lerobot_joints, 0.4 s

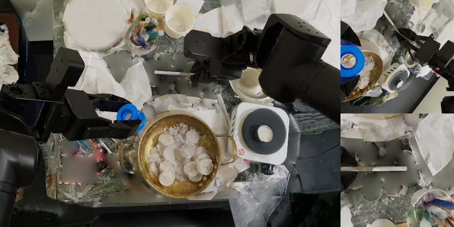R joints -39 -12 69 -56 9 31 47, 428 -34 17, 2 29 -96, 100 -6 1, 7. L joints 9 27 -7 -95 6 29 -69, 302 138 131, 7 -86 -51, -79 -36 50, 47. Camera 160 190 877, 19 -17 -97, -3 -99 17
{"right_j1.pos": -38.8, "right_j2.pos": -11.6, "right_j3.pos": 69.1, "right_j4.pos": -55.9, "right_j5.pos": 9.5, "right_j6.pos": 31.5, "right_j7.pos": 46.6, "right_grip.pos": 7, "left_j1.pos": 9.2, "left_j2.pos": 27.3, "left_j3.pos": -7.1, "left_j4.pos": -94.5, "left_j5.pos": 5.8, "left_j6.pos": 28.8, "left_j7.pos": -69.3, "left_grip.pos": 50}

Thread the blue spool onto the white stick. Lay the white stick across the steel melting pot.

{"right_j1.pos": -38.7, "right_j2.pos": -14.3, "right_j3.pos": 69.0, "right_j4.pos": -62.6, "right_j5.pos": 9.5, "right_j6.pos": 35.4, "right_j7.pos": 48.0, "right_grip.pos": 0, "left_j1.pos": 7.3, "left_j2.pos": 24.9, "left_j3.pos": -6.1, "left_j4.pos": -90.6, "left_j5.pos": 9.0, "left_j6.pos": 28.4, "left_j7.pos": -70.7, "left_grip.pos": 2}
